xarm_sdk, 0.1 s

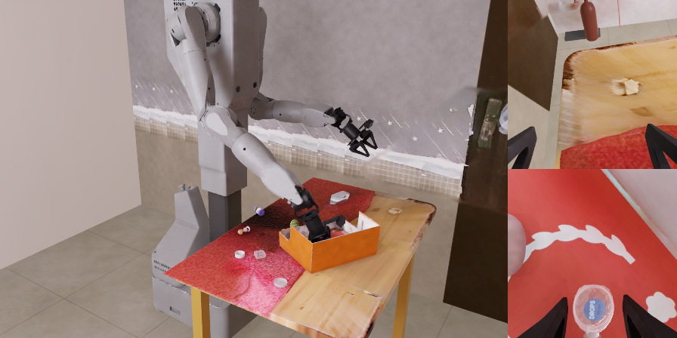R 704 -266 21, 44 21 -87, 44 -90 1, 45. L 596 297 228, 78 10 -61, 2 -99 -14, 89. Base. Head 0 66. Camera 1401 -1640 884, -56 75 -34, 80 60 0
right.set_servo_cartesian([704.5, -265.9, 20.8, 179.5, -29.1, 26.6])
right.set_gripper_position(424)
left.set_servo_cartesian([596.1, 296.9, 227.6, -167.5, -51.2, -8.6])
left.set_gripper_position(844)
base.move(0.0, 0.0, 0.0)
head.move(0.0, 66.2)

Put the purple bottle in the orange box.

right.set_servo_cartesian([707.0, -256.2, 36.0, 179.7, -29.6, 27.2])
right.set_gripper_position(437)
left.set_servo_cartesian([596.1, 296.9, 227.4, -167.5, -51.2, -8.6])
